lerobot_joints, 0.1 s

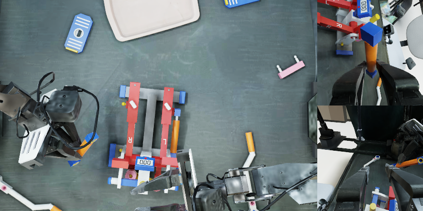R joints 19 0 35 21 -31 -20, -144 31 249, -17 98 -11, 98 18 5, 25. L joints 14 -24 51 -62 46 44, -65 156 171, -52 -59 -61, -79 8 60, 14. Camera 3 6 871, 3 -2 -100, 0 -100 2
{"right_j1.pos": 19.3, "right_j2.pos": 0.0, "right_j3.pos": 35.0, "right_j4.pos": 21.0, "right_j5.pos": -31.5, "right_j6.pos": -20.0, "right_grip.pos": 43, "left_j1.pos": 14.1, "left_j2.pos": -23.7, "left_j3.pos": 51.1, "left_j4.pos": -62.2, "left_j5.pos": 46.3, "left_j6.pos": 43.7, "left_grip.pos": 24}

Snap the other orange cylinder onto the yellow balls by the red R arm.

{"right_j1.pos": 15.0, "right_j2.pos": -3.3, "right_j3.pos": 33.5, "right_j4.pos": 16.4, "right_j5.pos": -15.5, "right_j6.pos": -14.0, "right_grip.pos": 31, "left_j1.pos": 15.9, "left_j2.pos": -18.9, "left_j3.pos": 52.8, "left_j4.pos": -66.9, "left_j5.pos": 44.7, "left_j6.pos": 39.6, "left_grip.pos": 0}
